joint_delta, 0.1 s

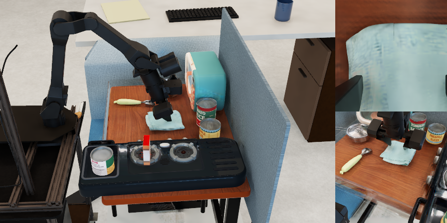R joints 3 103 60 -27 0 1, 382 18 22, 35 1 -94, 3 -100 0, 55. Camera 304 -1073 820, 6 81 -58, 100 -7 0

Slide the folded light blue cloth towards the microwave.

R531554570485509520499
